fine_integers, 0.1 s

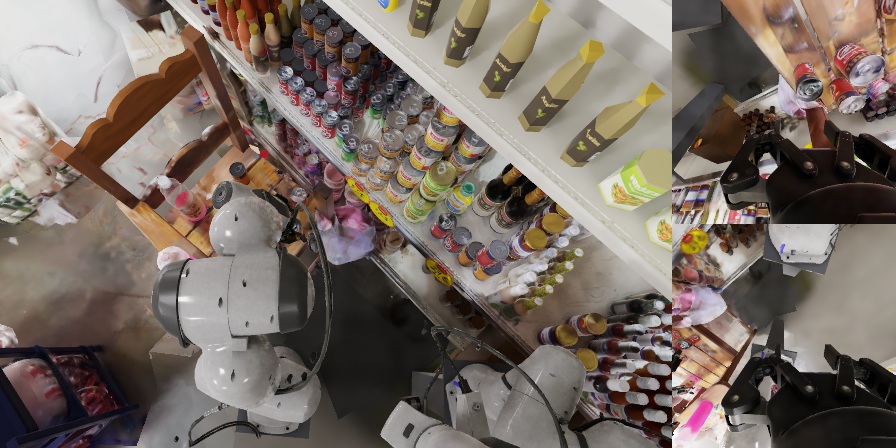R -69 -22 456, -2 9 -100, -98 -21 0, 72. L 428 281 173, 12 -40 -91, 95 31 -1, 72. Camera 72 133 1335, 30 2 -95, 8 -100 0
-6856,-2187,45628,-23994,19408,1078,7179,42836,28149,17315,16289,22500,-3616,7210

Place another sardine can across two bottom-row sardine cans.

-6854,-2201,45623,-23996,19405,1101,7148,43907,31101,15601,16897,21860,-3883,7161
